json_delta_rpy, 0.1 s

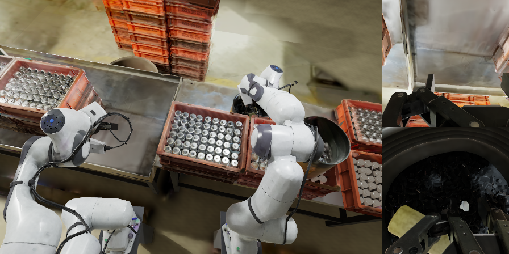R 637 -331 143, -8 23 -97, 96 28 -1, 32. L 347 352 388, 46 -1 -89, 1 100 -1, 88. Camera -84 -37 1192, 49 1 -87, 6 -100 1

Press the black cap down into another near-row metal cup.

{"right": {"position": {"x": 0.7, "y": 0.2, "z": 0.9}, "rotation": {"roll": -1.0, "pitch": 0.0, "yaw": -3.7}, "grip": 0.36}}
